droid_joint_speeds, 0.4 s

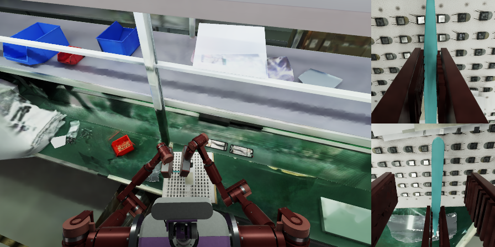R joints 142 -105 -114 -79 24 122 137, 423 27 116, 3 23 -97, -100 9 -1, 45. L joints 46 101 -46 -90 -33 122 -145, 425 96 81, -2 -9 -100, 100 -9 -1, 7. Camera -78 -19 1217, 62 1 -79, -1 -100 -2

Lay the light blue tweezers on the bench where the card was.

[0.00, 0.09, -0.20, 0.05, 0.20, -0.16, 0.15, 0.60, 0.00, 0.00, 0.00, 0.00, 0.00, 0.00, 0.00, 1.00]
